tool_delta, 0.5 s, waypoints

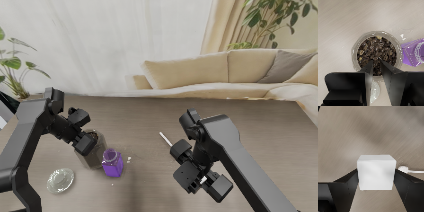R 120 526 223, 0 100 0, -64 0 77, 54. L -273 544 364, 18 95 27, 83 0 -56, 14. Camera 686, 1 70 72, 100 -2 0

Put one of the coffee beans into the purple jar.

R500500500500500500459 L496499511500500500501
